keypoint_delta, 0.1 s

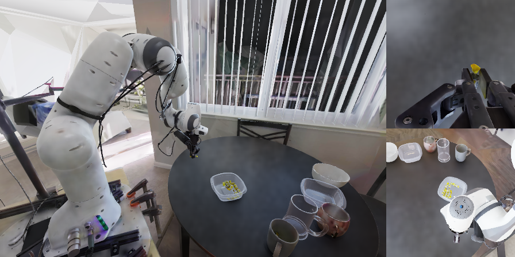R -9 566 839, -3 100 1, -51 -2 86, 15. Camera 663, 0 41 91, 100 1 0

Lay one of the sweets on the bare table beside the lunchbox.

R502535507497500512512501485
